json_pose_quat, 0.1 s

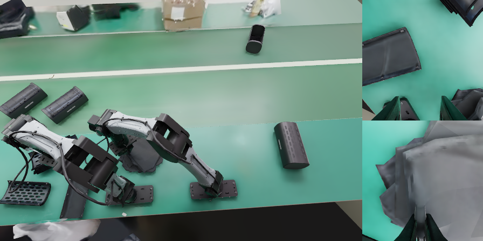R 177 190 67, -6 -2 -100, 63 -77 -2, 9. L 118 389 161, 0 0 -100, 94 -35 0, 37. Camera -155 -34 854, 52 -3 -85, -6 -100 0
{"right": {"position": [0.177, 0.190, 0.067], "rotation": [0.001, 0.941, 0.336, -0.034], "gripper": 0.009}, "left": {"position": [0.118, 0.389, 0.161], "rotation": [0.000, 0.820, 0.572, -0.002], "gripper": 0.037}}

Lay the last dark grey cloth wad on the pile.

{"right": {"position": [0.173, 0.217, 0.033], "rotation": [0.008, 0.944, 0.331, -0.003], "gripper": 0.000}, "left": {"rotation": [0.000, 0.820, 0.573, -0.003], "gripper": 0.038}}
